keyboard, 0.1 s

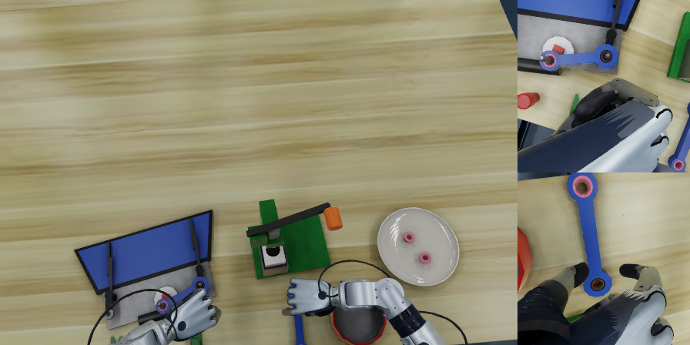R 63 959 125, -19 98 -6, -98 -18 5, 27, tips 12 74 136, 13 114 135, -1 78 86, -15 79 84, -29 84 78. L -136 895 114, -6 96 29, 91 -7 41, 28, tips -5 79 133, -8 120 132, 4 82 83, 18 84 81, 32 88 73. Camera 1030, -2 90 43, 100 2 0

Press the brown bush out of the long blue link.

R> a1 r11 s1 k2 e1 j1 z5 L> d15 f6 s1 e2 z4
